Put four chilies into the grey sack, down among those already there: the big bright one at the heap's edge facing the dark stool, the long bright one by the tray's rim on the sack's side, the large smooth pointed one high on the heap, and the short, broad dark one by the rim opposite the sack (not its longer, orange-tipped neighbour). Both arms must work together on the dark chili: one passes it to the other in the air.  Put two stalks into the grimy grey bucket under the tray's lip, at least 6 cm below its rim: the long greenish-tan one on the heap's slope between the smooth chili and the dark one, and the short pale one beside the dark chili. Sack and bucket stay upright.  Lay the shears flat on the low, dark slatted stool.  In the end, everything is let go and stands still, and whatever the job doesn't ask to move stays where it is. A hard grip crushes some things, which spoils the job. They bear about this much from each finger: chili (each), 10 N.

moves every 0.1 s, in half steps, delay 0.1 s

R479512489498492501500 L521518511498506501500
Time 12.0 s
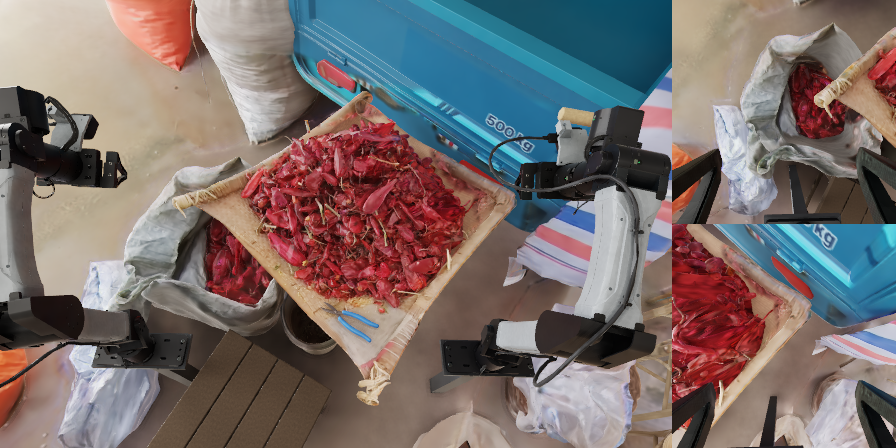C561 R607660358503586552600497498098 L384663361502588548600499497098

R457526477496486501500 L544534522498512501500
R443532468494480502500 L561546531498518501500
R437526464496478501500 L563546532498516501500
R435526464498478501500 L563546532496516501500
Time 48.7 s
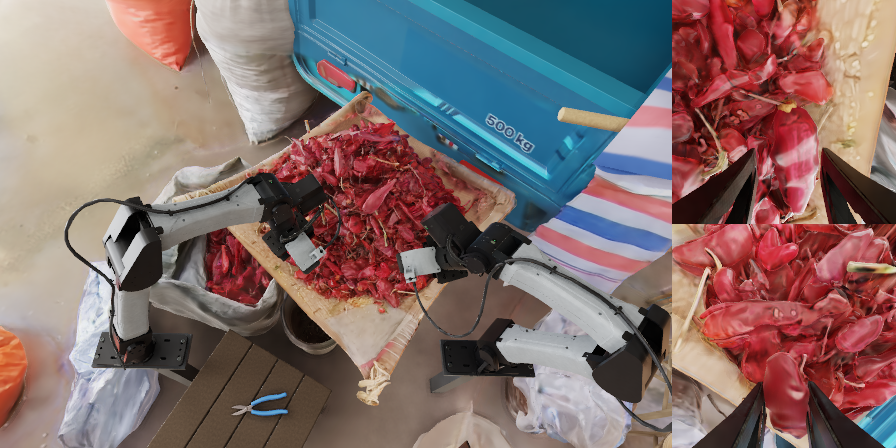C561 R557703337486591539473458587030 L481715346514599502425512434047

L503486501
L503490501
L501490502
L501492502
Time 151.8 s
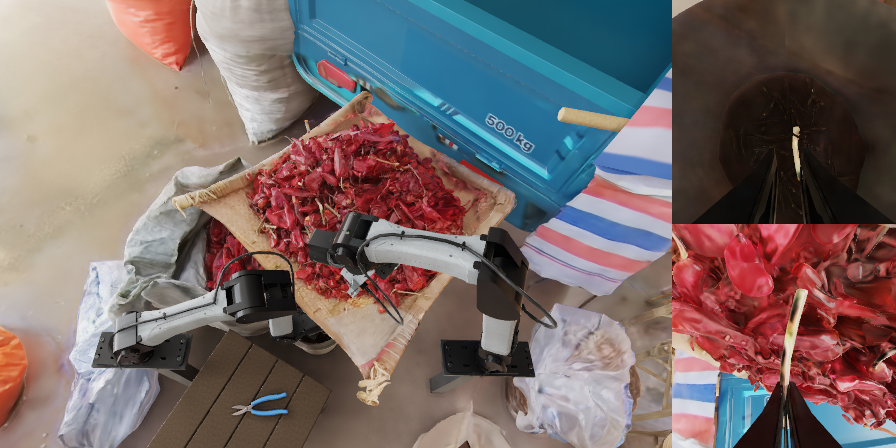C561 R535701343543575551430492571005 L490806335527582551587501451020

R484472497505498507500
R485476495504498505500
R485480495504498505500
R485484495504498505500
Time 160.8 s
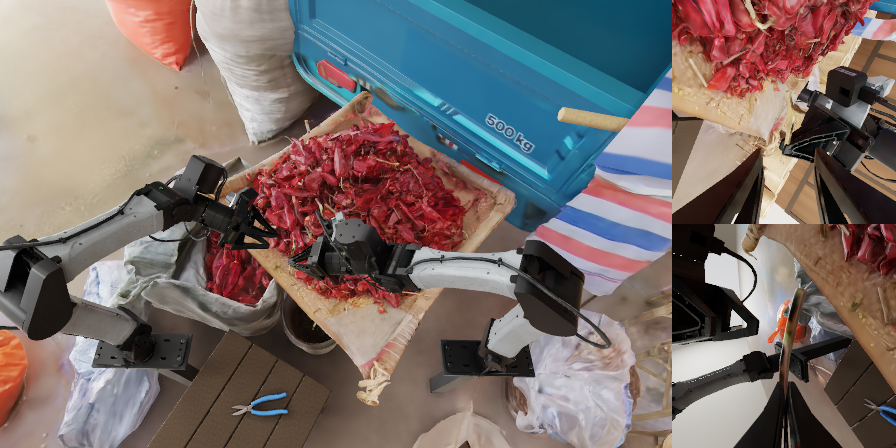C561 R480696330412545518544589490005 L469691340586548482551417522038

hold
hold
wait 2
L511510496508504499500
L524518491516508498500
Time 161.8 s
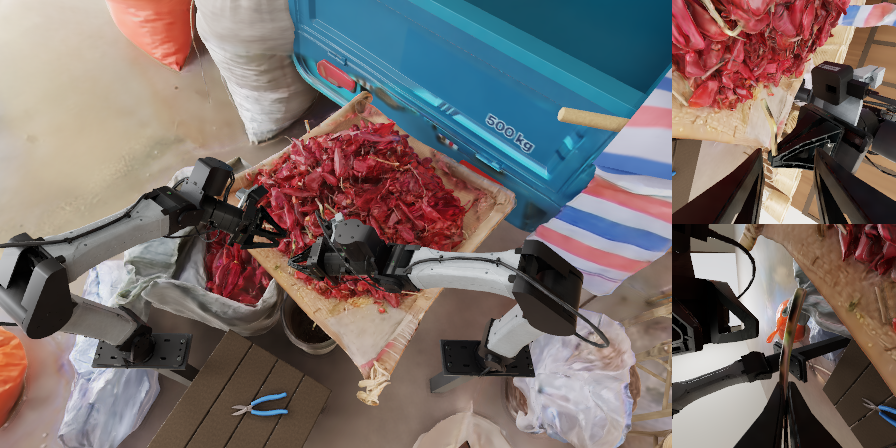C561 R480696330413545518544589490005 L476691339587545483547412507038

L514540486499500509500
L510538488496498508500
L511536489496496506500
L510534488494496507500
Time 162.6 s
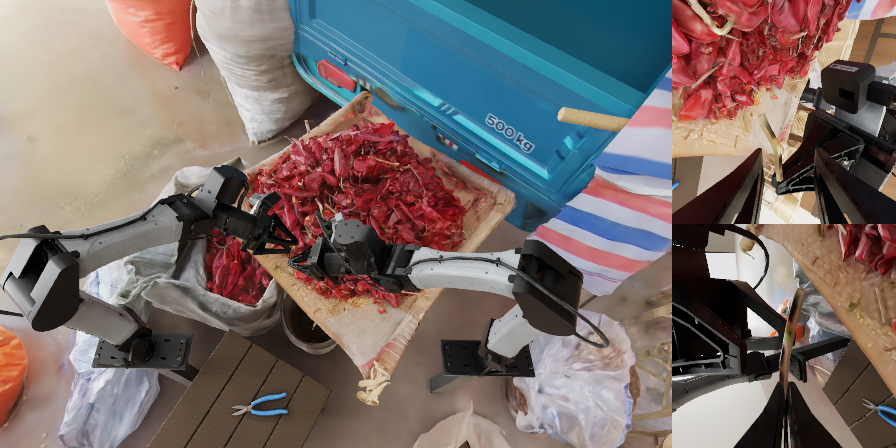C561 R480696330413545518544589490005 L481695338587546482548412504038

L507526491494496507500
L505526490494496507500
L503524490496496506500
L499522492496496506495
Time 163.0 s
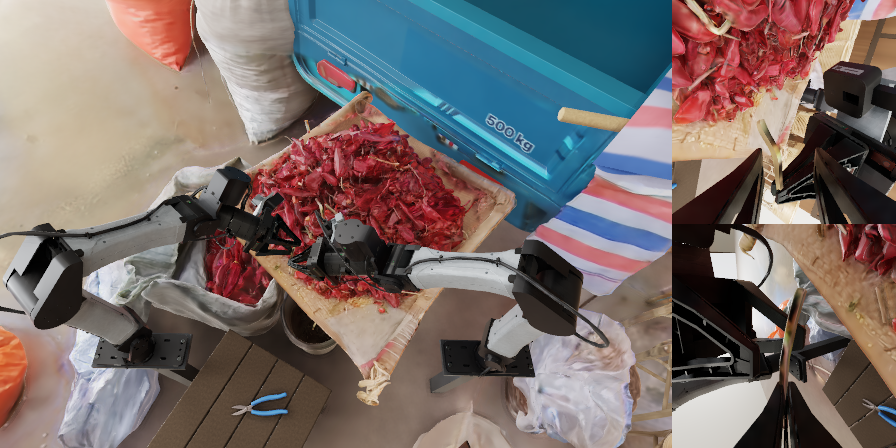C561 R480696330413545518544589490005 L482695338587547483548412504038

L499522492496496506495
L499522492496496506495
L499522492496496506495
L497520493495498504495
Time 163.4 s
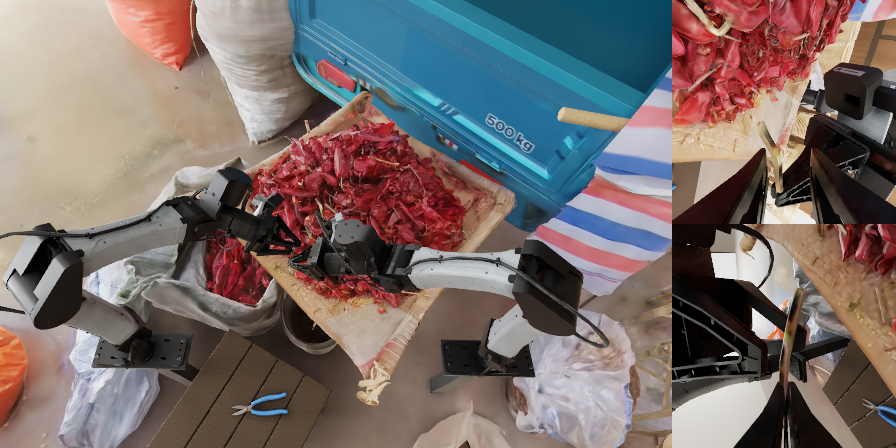C561 R480696330413545518544589490005 L482696338586547483549413505030

L496512495497498503495
L499506498498500501495
L499502498498500501495
L499500498500500500495
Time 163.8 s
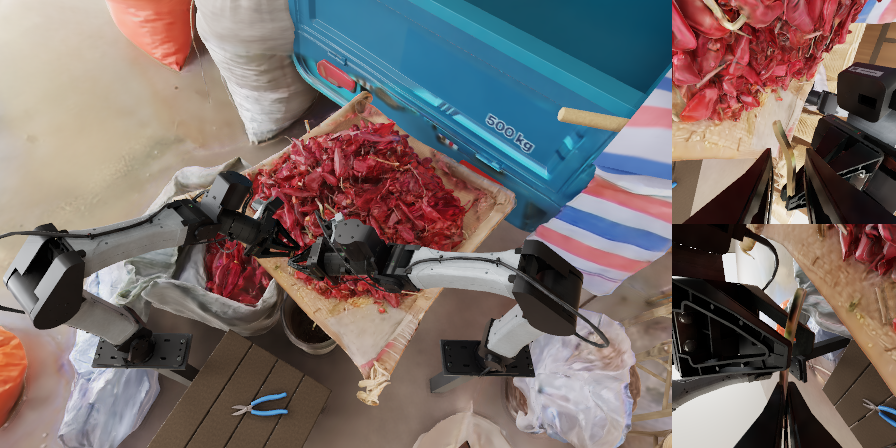C561 R480696330413545518544589490005 L482698337586548483550414507023

L499500498500500500495
L499500498500500500495
L500498500500500500495
L500498500500500500495
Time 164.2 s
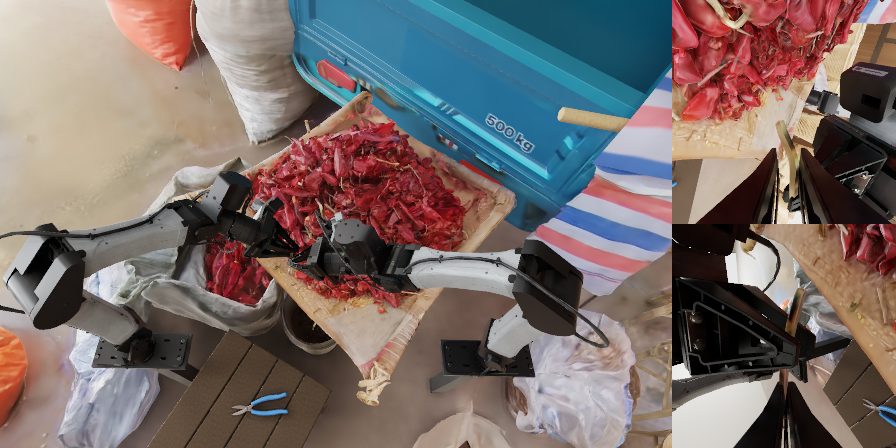C561 R480696330413545518544589490005 L482698337586548483550414507016

L500498500500500500495
L500498500500500500495
L500498500500500500495
L501498502500500500495
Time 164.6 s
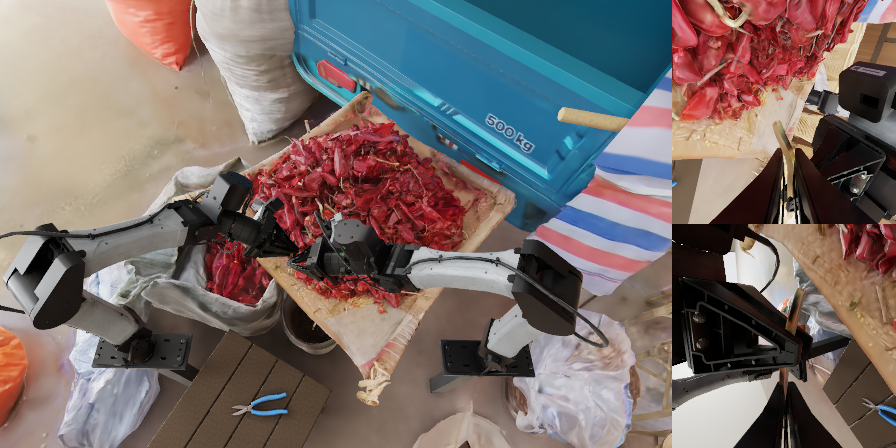C561 R480696330413545517544589490005 L482698337586548483550414507009

L501498502500500500495
L501498502502500499495
L501498502502500499508
hold
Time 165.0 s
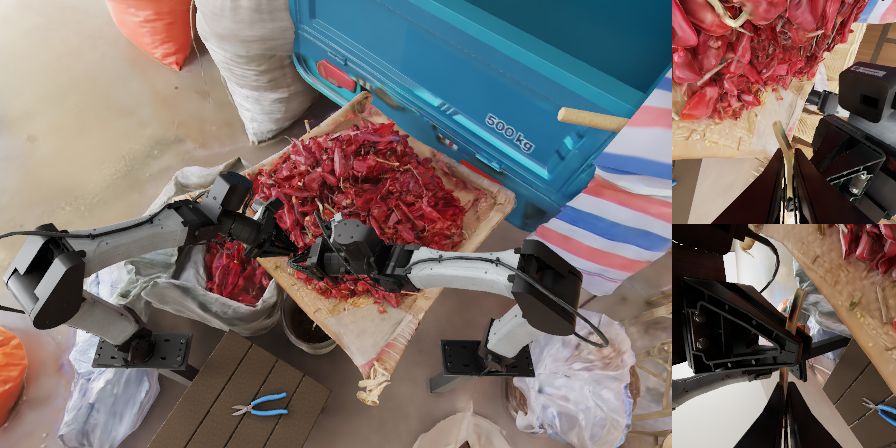C561 R480696330413545517544589490005 L482698337586548483550414508009

hold
hold
hold
R500498500500500500516 L501498502502500499505
R500498500500500500516
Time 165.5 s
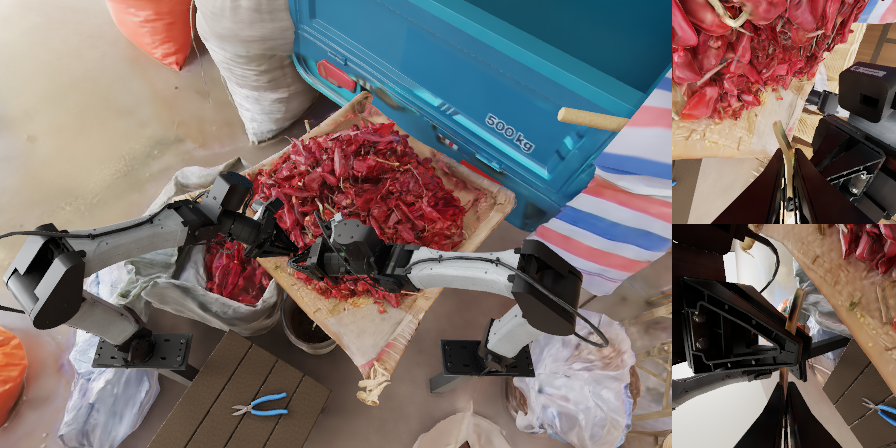C561 R480696330413545517544589490011 L482698337586549483550414508009

R502498499500500500509
hold
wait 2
R522488496 L475488503
R543478490 L450476504503500501500
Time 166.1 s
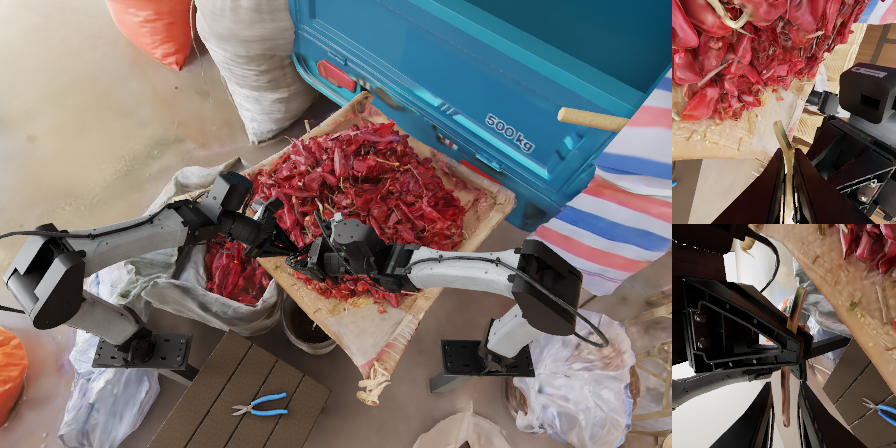C561 R480697329413546517545589489020 L482699337585549483551414508009

R555472486 L451496482511498507500
R561480486 L471510462524496508500
R557500492 L480538448525494514500
R555510494 L482560445523488521500
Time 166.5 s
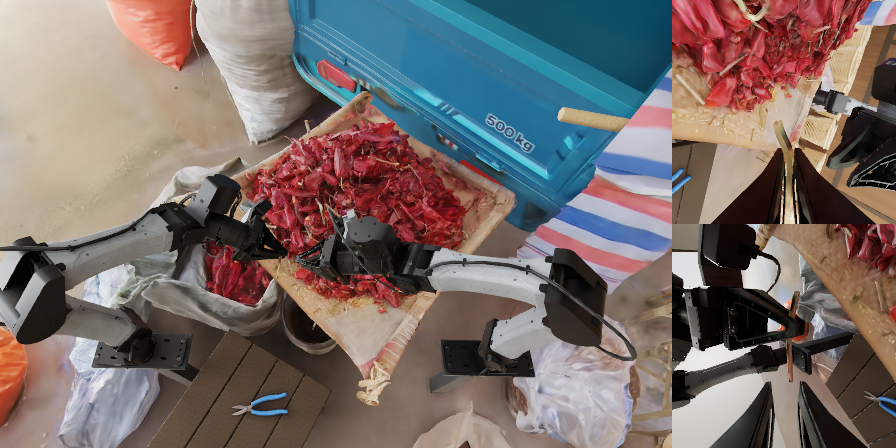C561 R488689328412543518542590491020 L476699332583554488554416501009

R555512492 L479568450524482525500
R553512493 L478562459522480524500
R552512491 L475562462526474524500
R557514492 L472564464531472525500
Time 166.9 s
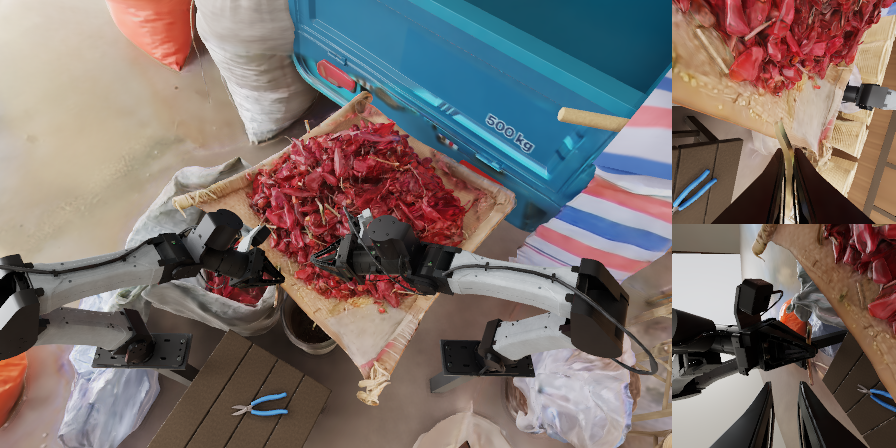C561 R495686327412543518542590491020 L474709321577563498563423490009

R546516491 L474552476525474521500
R546514491 L472546489530468519500
R548516491 L471544490536466516500
R554518491 L467544487542466516500
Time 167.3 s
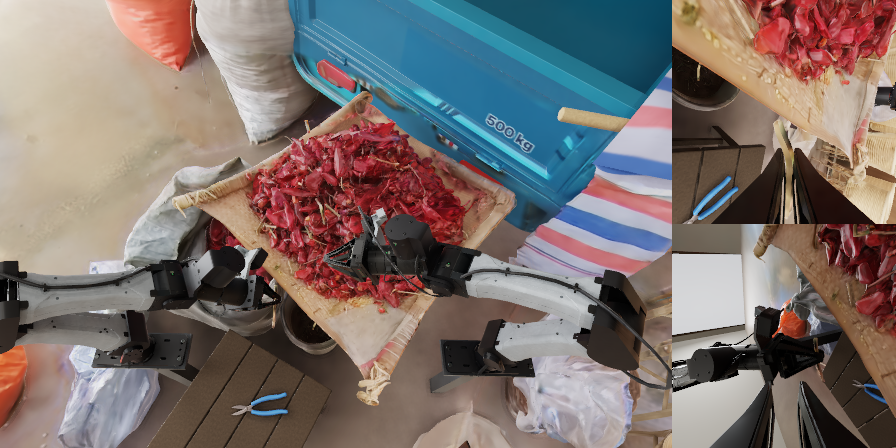C561 R502685326412544518543590490020 L472716312571570512571432481009

R552514491 L468540499547462517500
R548516491 L470534511550462513500
R543518490 L471534519551460511500
R539520490497496497500 L469540525553462510500
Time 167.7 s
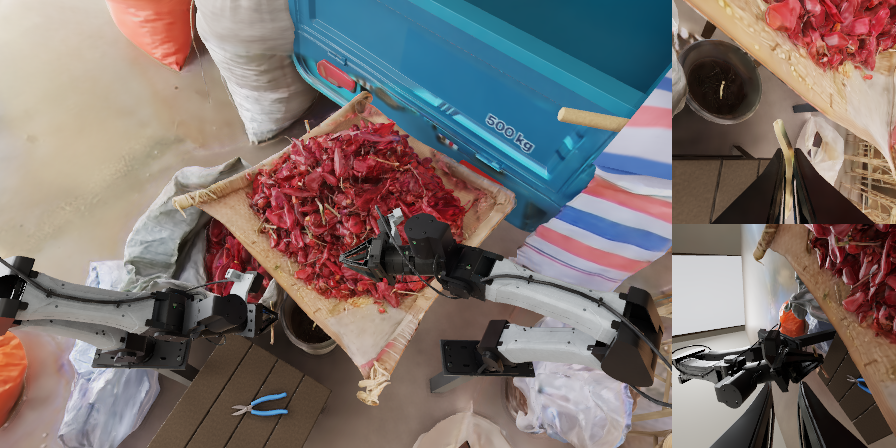C561 R510683325412543519542590491020 L470722307564569535577442472009

R537520490497496497500 L469538525554462508500
R533522490496496495500 L469536526556464507500
R529522491496498495500 L472532528557466504500
R525524493 L474532529558468502500
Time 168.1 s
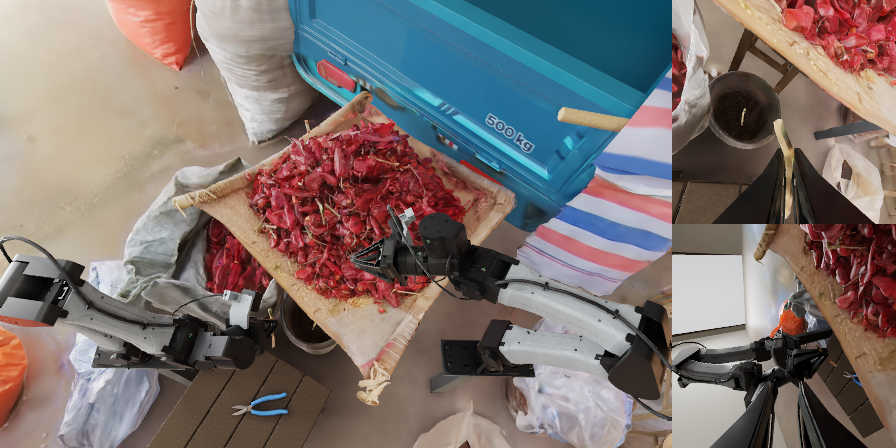C561 R514682325412543518542590491020 L469730306556559558583454467009

R523526493 L476532528559470499500
R517528494496498495500 L482534526559474499500
R511530496496498495500 L489530523559476497500
R507530497496498495500 L502532523559478497500
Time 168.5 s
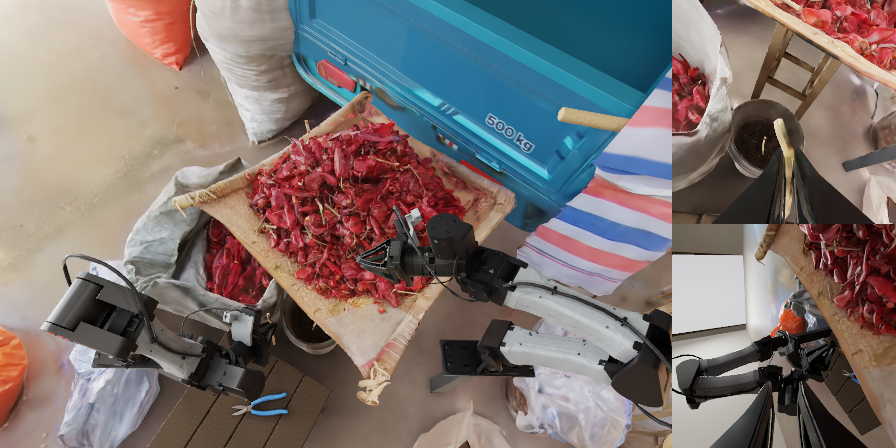C561 R517681324411542519541591492020 L467740308548543577587469463009

R507530497496498495500 L512538521559480497500
R506530498496498495500 L517546523550482507500
R506530498496498495500 L519550527544486520500
R503522497 L524546525534488522500
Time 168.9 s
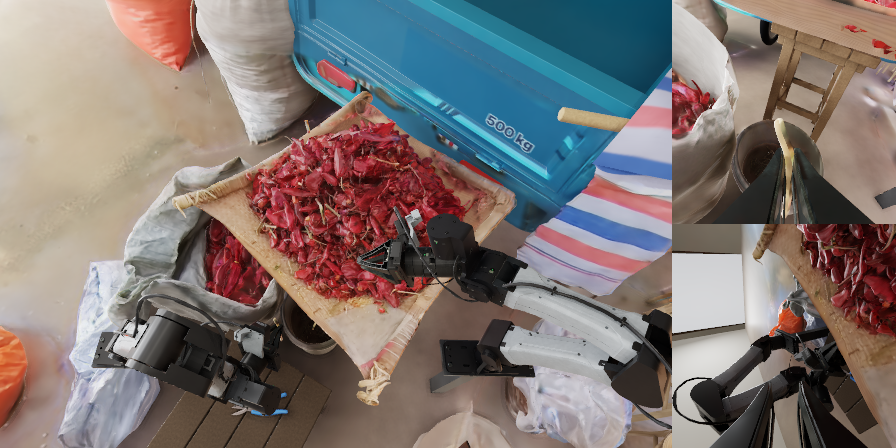C561 R517683324412544518543590491020 L472750310542525587590478462009

R502512499 L528550534524490530500
R500506500 L534552539513492536500
L533548537507494536500
L534550534501496536500
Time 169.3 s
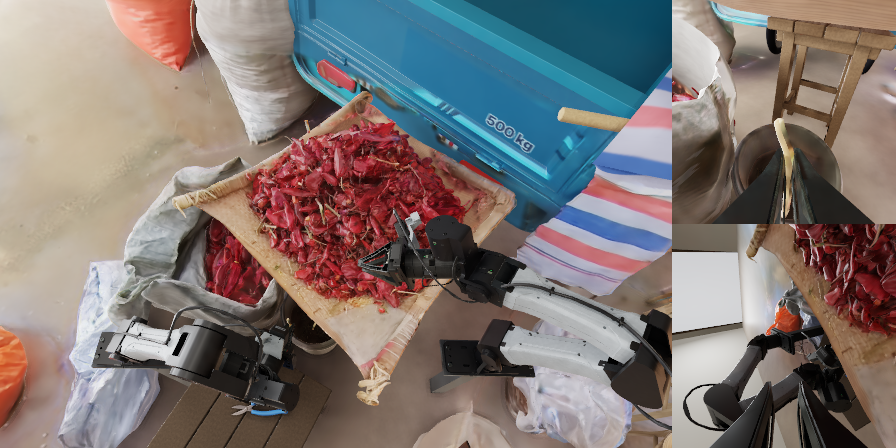C561 R518685324412545517544590490020 L479758314535523591594492465009

L535556536494498536500
L538558544489500534500
L540558545487500533500
L540562549485502535500
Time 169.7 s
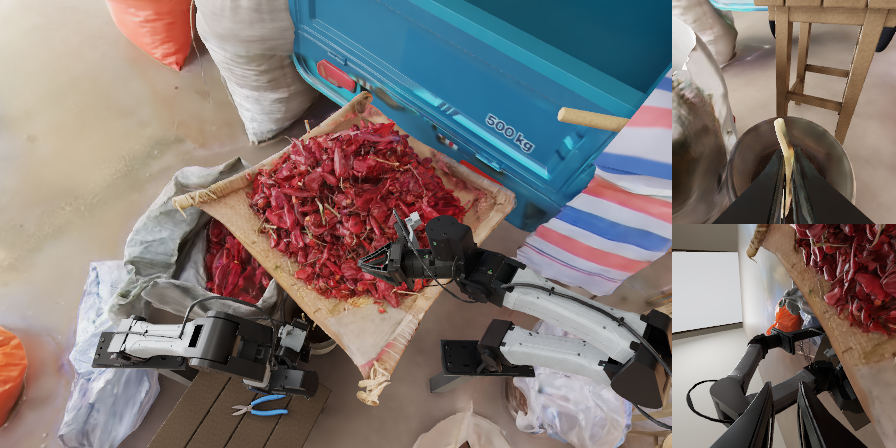C561 R517685324412544517543590491020 L487765320530532590594504467009

L542564550485504533500
L534558545487506528500
L527564543482514526500
L524574542478520521500
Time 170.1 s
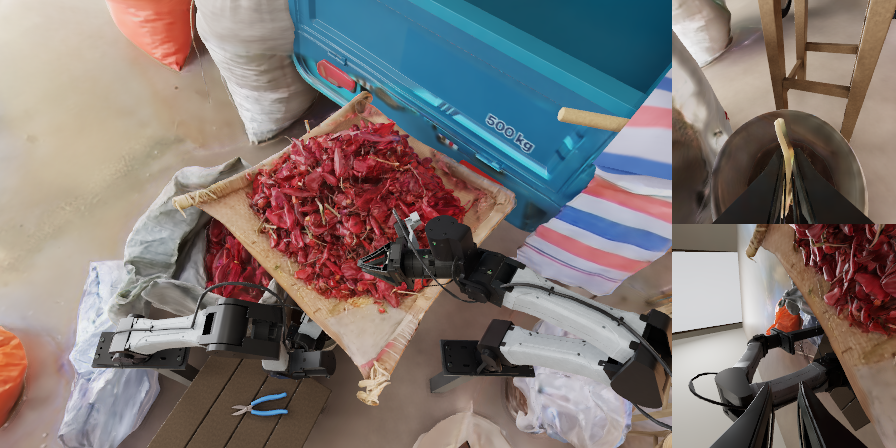C561 R517685324412545517544590490020 L494773328527543586593513464009

L521570539477520519500
L508576527472522517500
L501576515467522508500
L492580507464518507500
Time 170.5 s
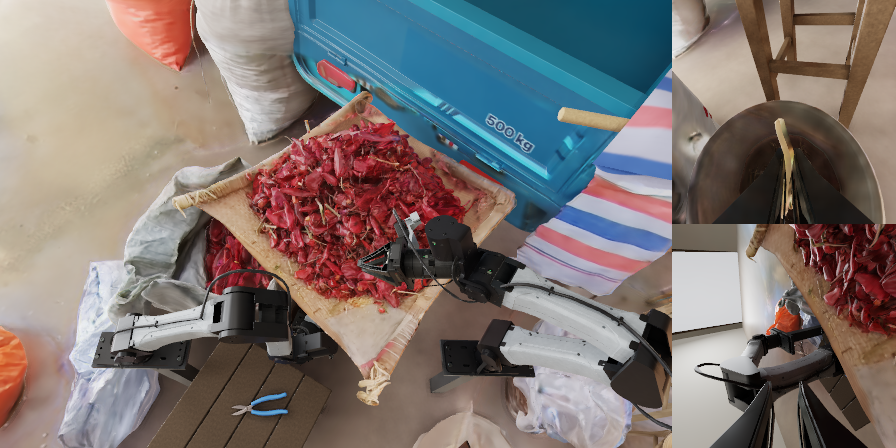C561 R517685324412545517544589490020 L497782334533555577588511455008

L478584504463512510500
L475582501466508511500
L477576500467504508500
L485554499477502507500
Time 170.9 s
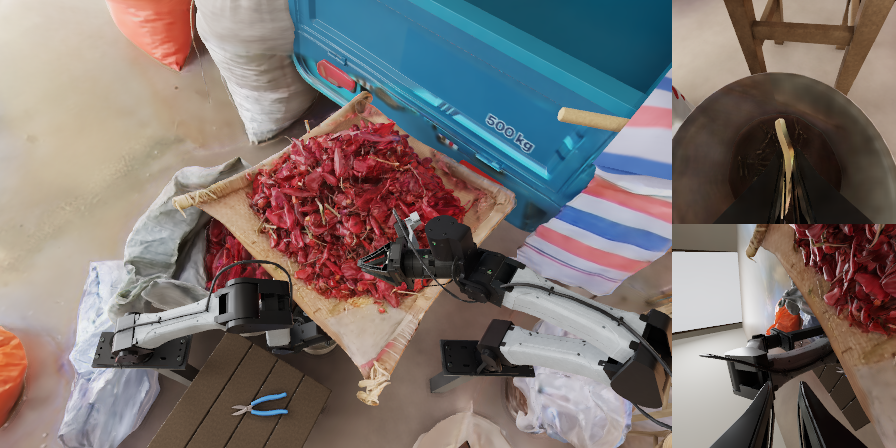C561 R517685324412545517544589490020 L495793335534568565586507449008

L485548499479498506500
L485544501481496505500
L482546503481494505500
L481538505484494504500
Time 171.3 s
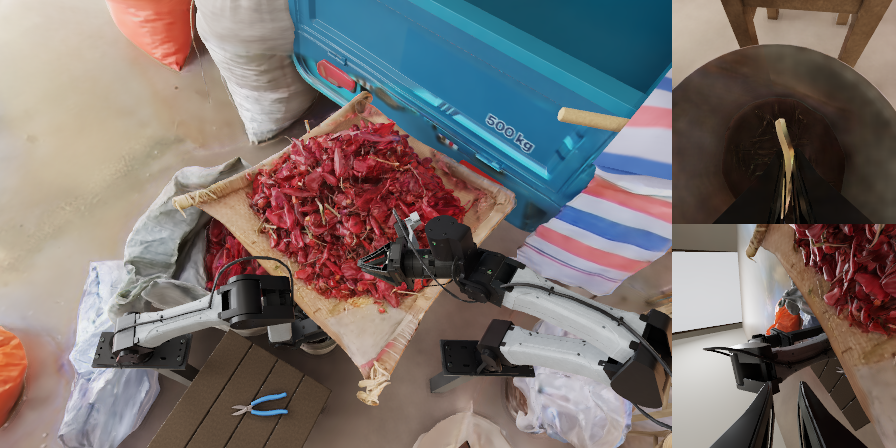C561 R517685324412545517544589490020 L494798334532575558585505447008

L482534503486494503500
L482532503488492502500
L482532503488492502500
L481532505488492502500
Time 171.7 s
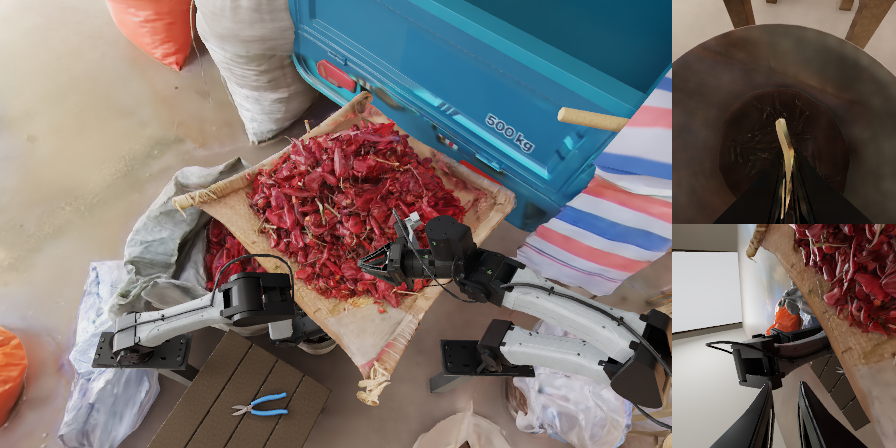C561 R517685324412545517544589490020 L493801334531578555585503447008

L479532506489492504500
L481532505489492504500
L482526504491492503500
L484520504493492503500
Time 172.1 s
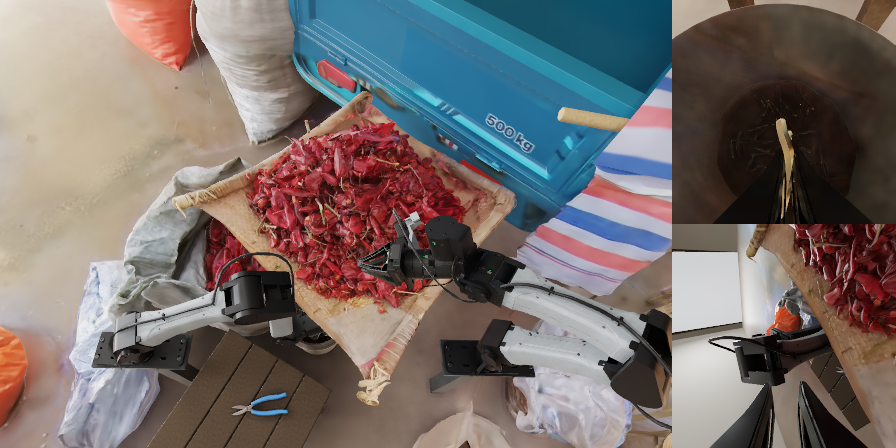C561 R517685324412545517544589490020 L492804335530580552585502447008

L486516503494492502514
L486514503496492501512
L487514505496492501506
L484514504496494501500
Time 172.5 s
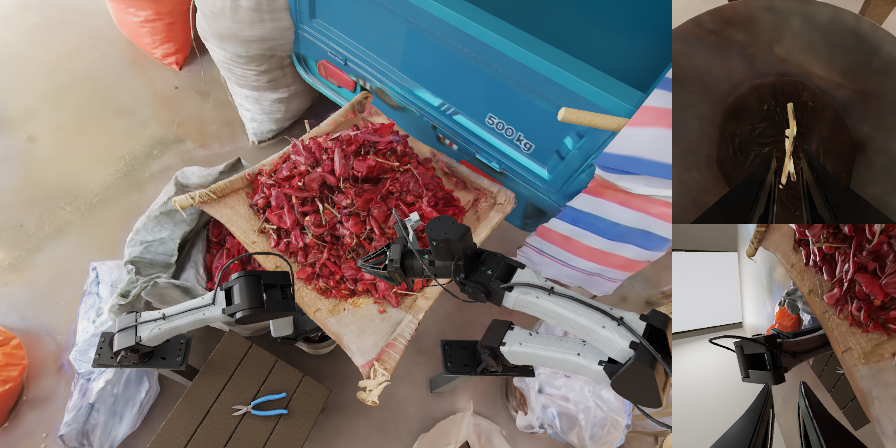C561 R517685324412545517544589490020 L492804334529581551585502448020

L487512505498494501500
L491508503
L496504501
hold
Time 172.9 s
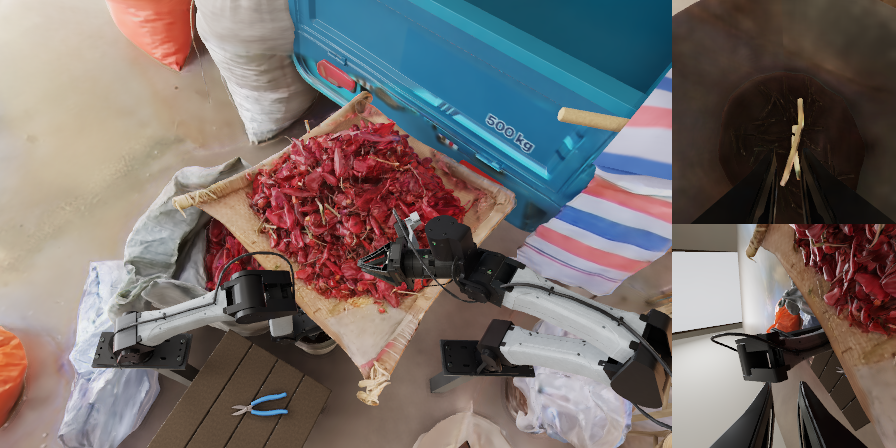C561 R517685324412545517544589490020 L490806335527582551587502450020

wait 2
L505480492506500500500
L508462482510498498500
L512442476516496498500
L520422467519498495500
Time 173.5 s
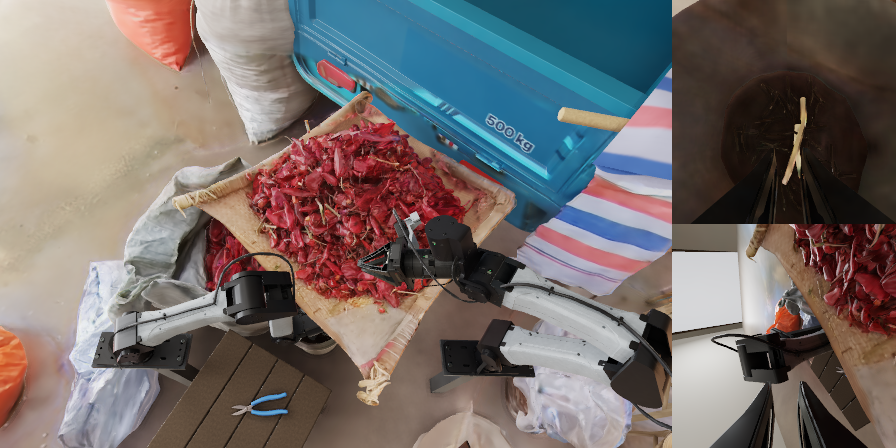C561 R517685324412545517544589490020 L488806333525581553587505451020

L535394468526494490500
L538380469532492488500
L534376477540486487500
L526378484547482489500
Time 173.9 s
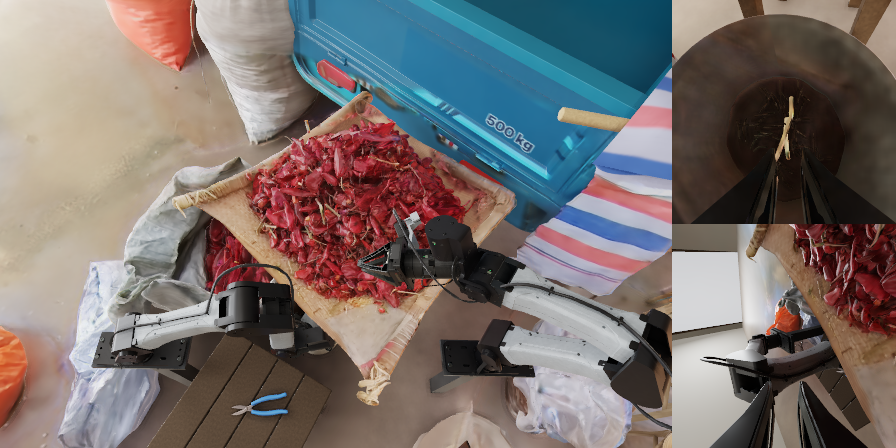C561 R517685324412545517544589490020 L492793327525574562588510453020

L503394497544478492500
L493404505536474489500
L484410487520478484500
L482414464506482481500
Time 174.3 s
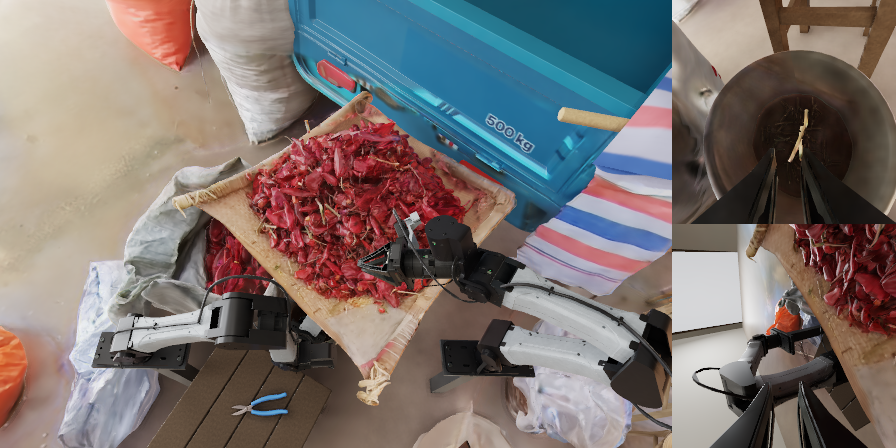C561 R517685324412545517544589490020 L488785326515564575591521464020

L481424449497488480500
L475434443497492480500
L465440440497496480500
L475452456498498484500
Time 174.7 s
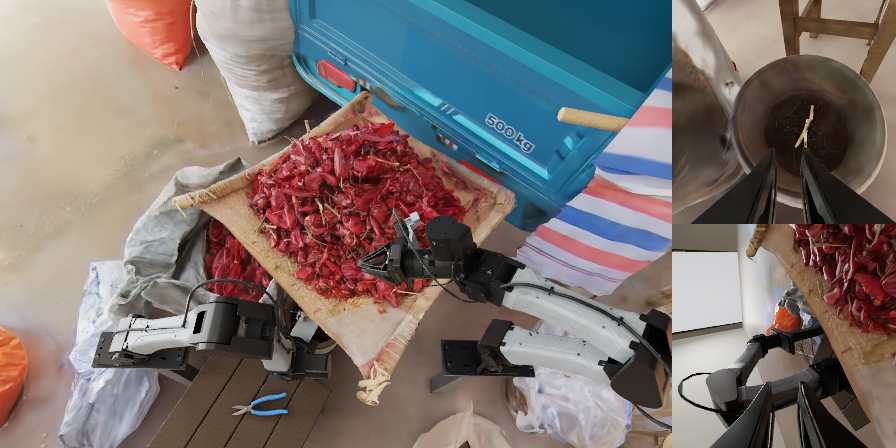C561 R517685324412545517544589490020 L482777317515565575593516468020

L475450456500498483500
L467446452501500485500
L455438442501502485500
L456432440501502480500
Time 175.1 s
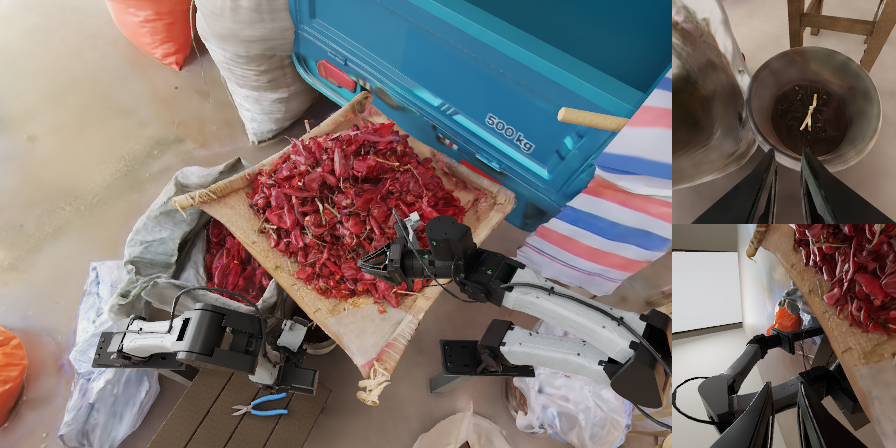C561 R517685324412545517544589490020 L475772310517565574593513467020

L459432447501500478500
L452418445498500477500
L444402442496502478500
L452380452489502481500
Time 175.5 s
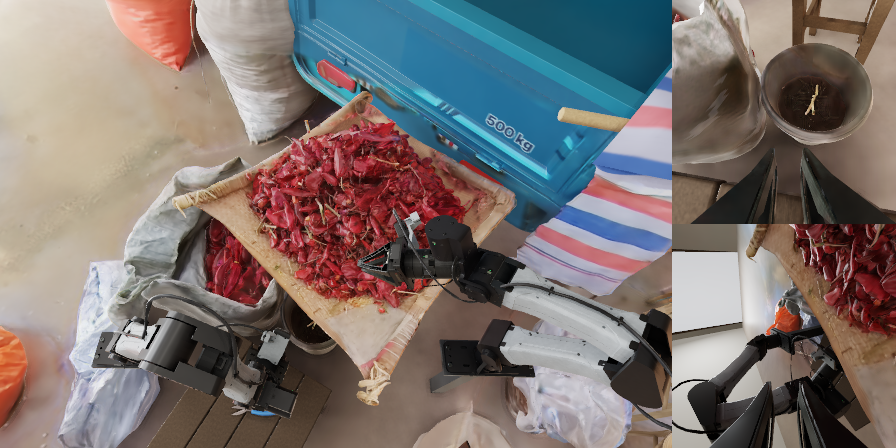C561 R517685324412545517544589490020 L465761301521565573593510464020

L465372464479498484500
L479368484471496492500
L486372497465498498500
L489376506463502505500
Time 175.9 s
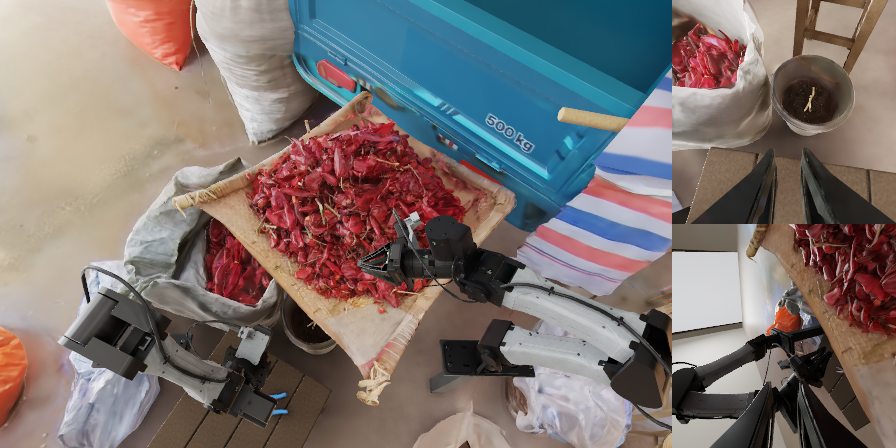C561 R517685324412545517544589490020 L460739298522571567594503466020

L500376511461506510500
L507380508462510508500
L507386506464512507500
L504428499474514505500
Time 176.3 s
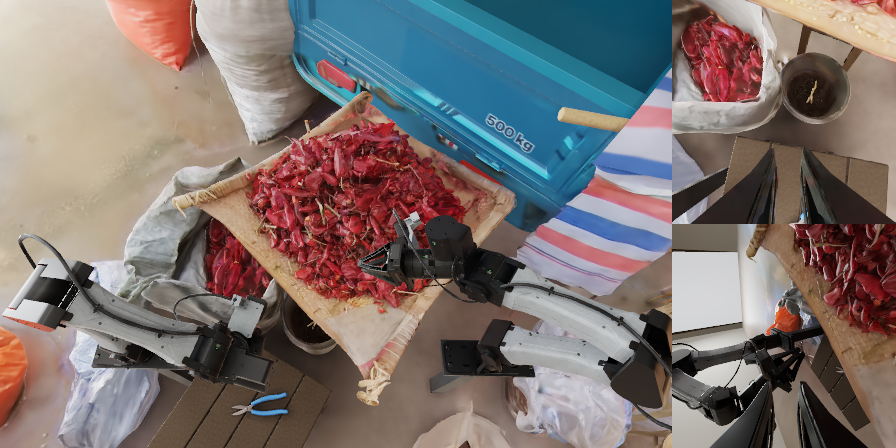C561 R517685324412545517544589490020 L458718302515583554595503469020

L507464491484514502500
L502488489493512503500
L501490491496510501500
L502488495497508499500
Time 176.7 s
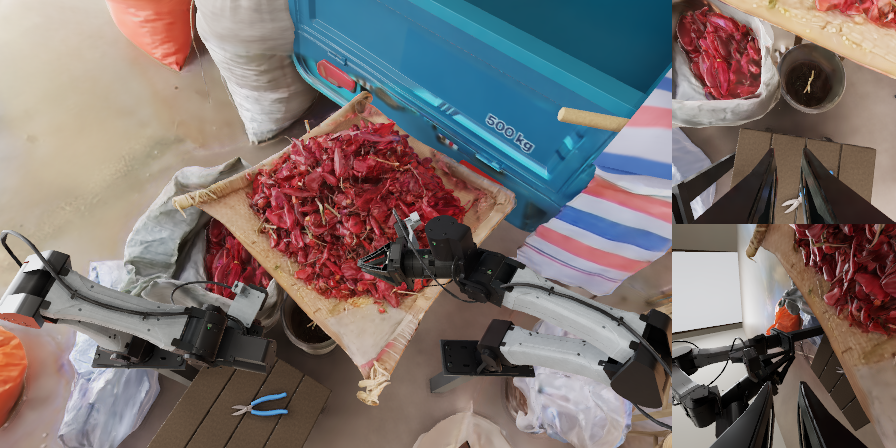C561 R517685324412545517544590490020 L459715302515587548594502466020

L503488497497506499500
L503488497499504496500
L504490499
L502492499
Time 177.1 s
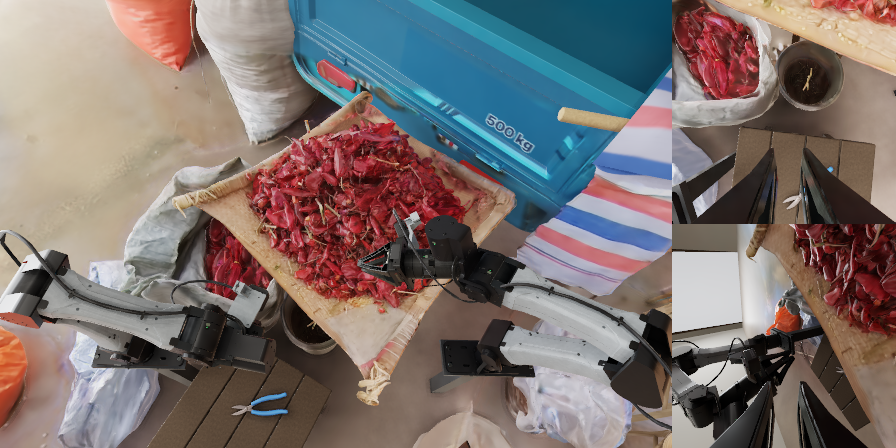C561 R517685324412545517544589490020 L459714301517587547593502464020

hold
hold
hold
hold
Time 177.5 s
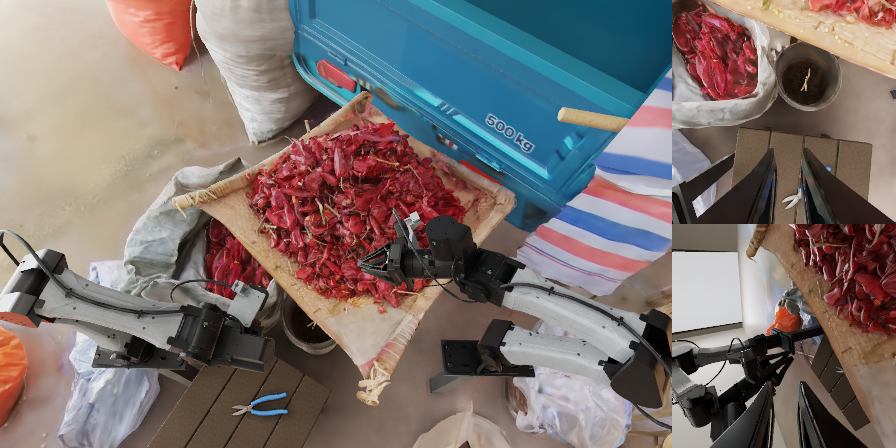C561 R517685324412545517544589490020 L459714301517587546593501464020

hold
hold
hold
hold
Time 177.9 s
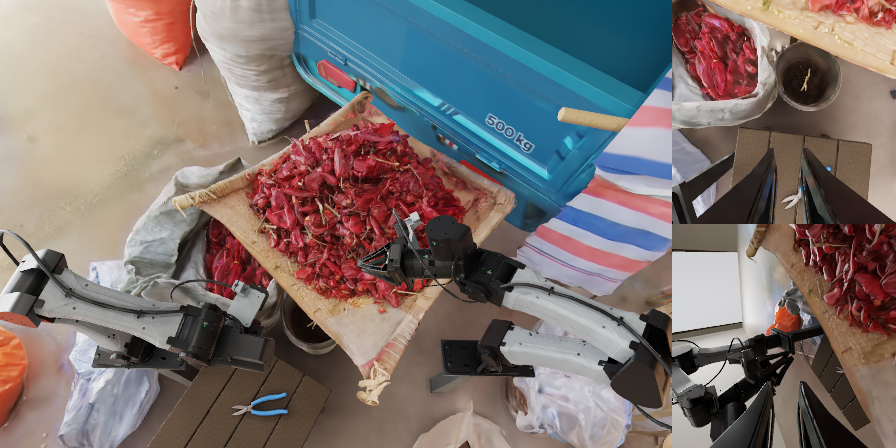C561 R517685324412545517544590490020 L459714301517587546593501464020

hold
hold
hold
hold
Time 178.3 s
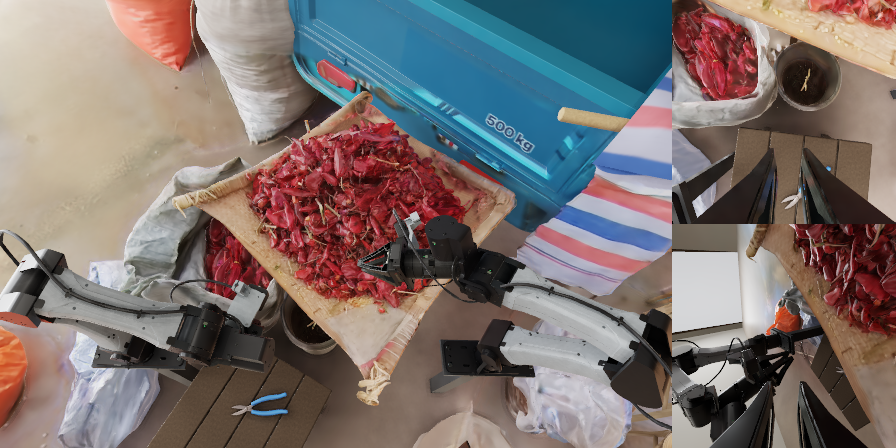C561 R517685324412545517544590490020 L459714301517587546593501464020

hold
hold
hold
hold
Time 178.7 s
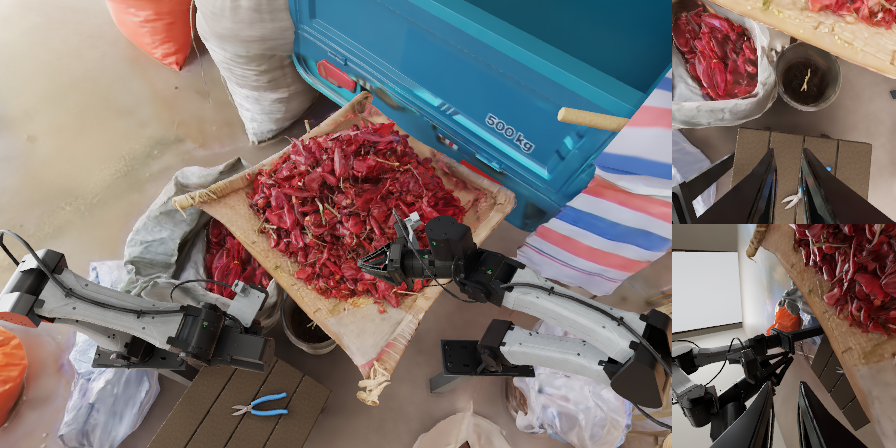C561 R517685324412545517544590490020 L459714301517587546593501464020

done
